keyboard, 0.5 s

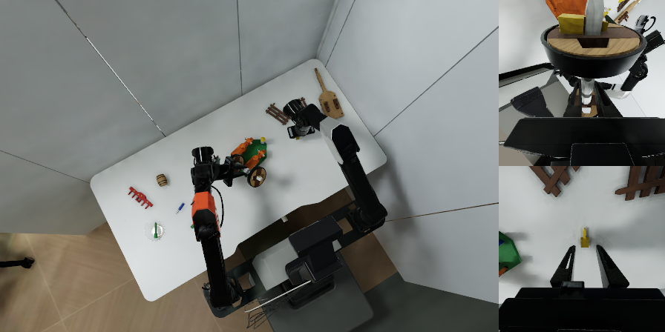R 215 1433 461, 0 100 0, 97 0 24, 34. L -19 1287 276, 86 47 19, 13 -57 81, 20. Camera 1462, 0 98 22, 100 0 0

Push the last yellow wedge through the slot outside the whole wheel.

R> d1 f12 x4 L> x20
